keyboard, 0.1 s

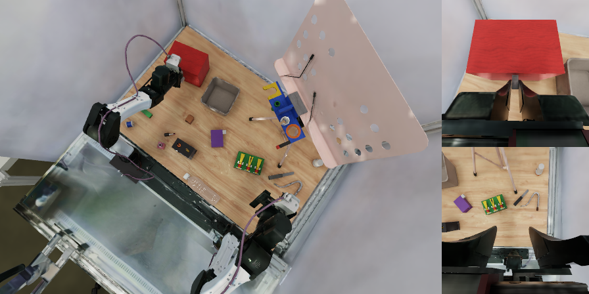R 195 801 -82, 44 67 60, 81 1 -59, 76. L -194 976 520, 37 46 81, 91 0 -41, 14. Camera 1087, 1 99 15, 100 -1 0

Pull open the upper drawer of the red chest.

R> x1 L> a6 f1 s13 x14
